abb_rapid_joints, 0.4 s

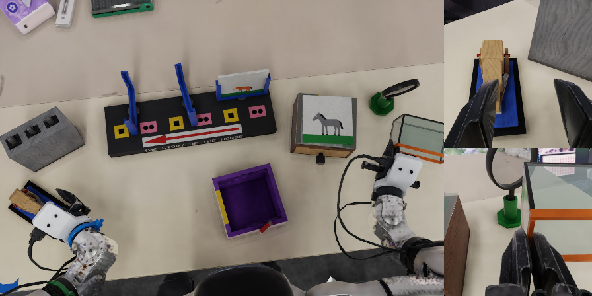R joints -19 -91 72 -8 86 -50 -35, 291 -358 85, 91 -35 -24, -36 -93 1, 3. L joints -12 84 -57 -29 -84 -45 74, 246 336 83, 66 64 -40, 72 -68 10, 47. Camera 70 17 958, 28 -3 -96, -11 -99 0
T_ROB_R: MoveAbsJ [-19.2,-90.8,72.1,-7.9,86.1,-49.5,-35.0], vmax, fine, tool0;
T_ROB_R: g_MoveTo 3.0;
T_ROB_L: MoveAbsJ [-11.8,83.8,-57.1,-29.4,-83.8,-44.6,73.9], vmax, fine, tool0;
T_ROB_L: g_MoveTo 46.8;

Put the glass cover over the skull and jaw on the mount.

T_ROB_R: MoveAbsJ [-15.3,-92.3,73.5,-11.8,71.9,-59.7,-35.1], vmax, fine, tool0;
T_ROB_R: g_MoveTo 0.0;
T_ROB_L: MoveAbsJ [-11.2,81.5,-57.3,-37.7,-79.0,-47.4,69.2], vmax, fine, tool0;
T_ROB_L: g_MoveTo 81.0;
